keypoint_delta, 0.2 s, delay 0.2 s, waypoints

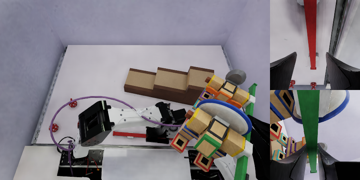R 241 348 114, -76 -14 64, 33 -92 19, 18. L 51 780 213, -2 100 0, -9 0 -100, 58. Camera 836, -2 86 51, 100 2 0

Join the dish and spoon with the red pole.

R500501501506482504494516497 L501527499501500504499501495
